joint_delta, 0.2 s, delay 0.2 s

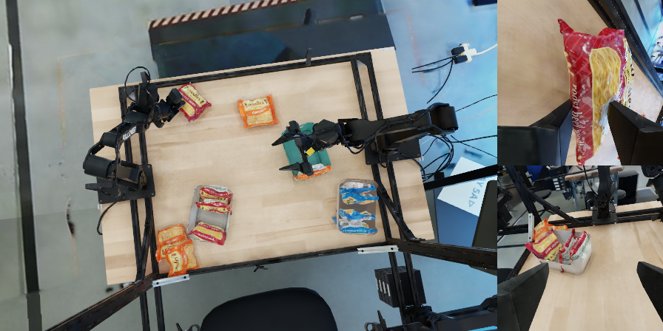R joints -2 71 47 2 -11 7, -18 -54 252, -16 91 -37, 98 10 -18, 79. L joints 67 86 29 4 26 -63, 262 260 50, 32 -61 -72, 37 -62 69, 28. Camera -209 74 1448, 15 -2 -99, -15 -99 0

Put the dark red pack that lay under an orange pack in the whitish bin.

R500500500500500500501 L501452534418501502472
